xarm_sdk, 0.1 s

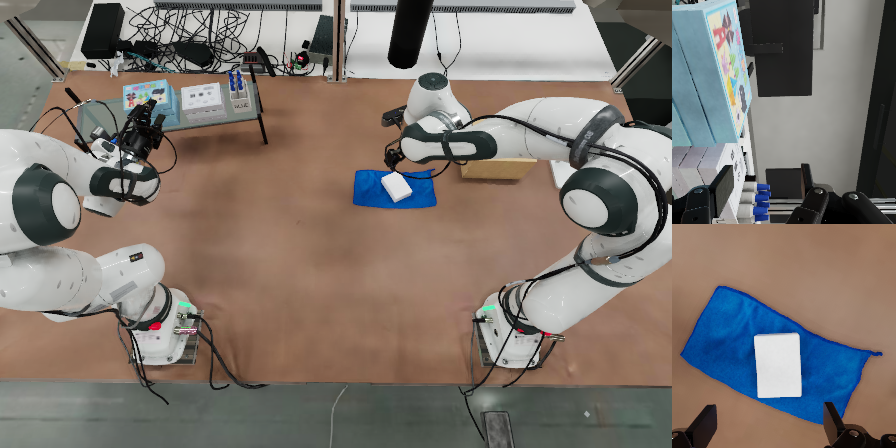R 448 -211 170, 0 0 -100, 44 -90 0, 88. L 535 543 305, 98 -22 -1, 0 -1 100, 60. Camera -204 25 1159, 40 -2 -91, 1 -100 2
right.set_servo_cartesian([448.3, -211.3, 170.0, 180.0, 0.0, 26.2])
right.set_gripper_position(843)
left.set_servo_cartesian([535.0, 543.5, 304.9, 90.4, -0.8, 77.3])
left.set_gripper_position(569)

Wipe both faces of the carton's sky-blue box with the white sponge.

right.set_servo_cartesian([448.2, -211.3, 170.2, 180.0, 0.1, 26.2])
right.set_gripper_position(847)
left.set_servo_cartesian([523.9, 544.4, 309.8, 90.1, -0.1, 77.6])
left.set_gripper_position(572)
